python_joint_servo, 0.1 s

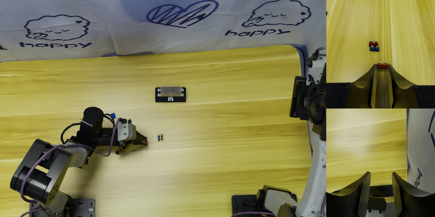R joints -13 76 97 -82 -3 -6, 245 -359 290, 49 -5 -87, -10 -100 0, 35. L joints -25 98 21 44 60 23, 206 59 32, 0 -96 -27, -99 -4 11, 18. Camera -21 2 1338, 25 -1 -97, -2 -100 0
right.servo_j([-0.223, 1.320, 1.697, -1.431, -0.061, -0.106])
right.gripper.move(0.035)
left.servo_j([-0.436, 1.719, 0.361, 0.769, 1.052, 0.408])
left.gripper.move(0.018)

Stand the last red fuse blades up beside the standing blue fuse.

right.gripper.move(0.036)
left.servo_j([-0.431, 1.758, 0.376, 0.921, 1.100, 0.411])
left.gripper.move(0.000)
